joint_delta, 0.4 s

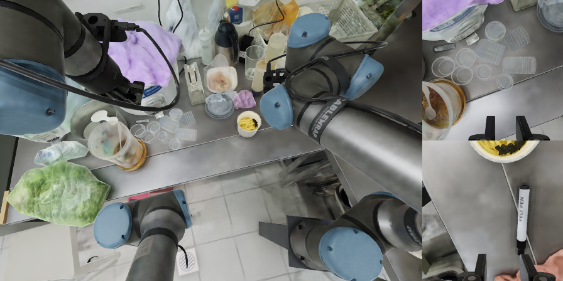R joints -53 -85 -116 -77 82 -50, 418 -200 177, -1 -17 -98, 100 -4 0, 32. L joints -70 -54 -110 -97 88 21, 300 258 368, 17 0 -99, -2 -100 0, 21. Camera 51 2 753, 38 10 -92, 10 -99 -7

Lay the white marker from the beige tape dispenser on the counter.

done
